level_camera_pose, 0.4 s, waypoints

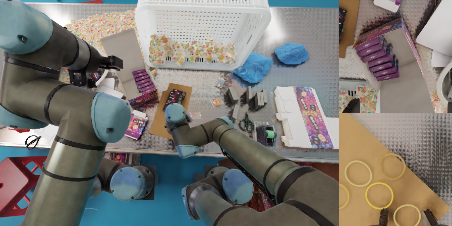R 10 831 209, 0 100 0, 48 0 -88, 37. L -226 435 342, 0 89 46, -100 0 0, 88. Camera 852, -1 93 37, 100 2 0
R503708302500600500548500412037 L443609336500589546400500500088

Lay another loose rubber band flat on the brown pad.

R508694304500600500548500412038
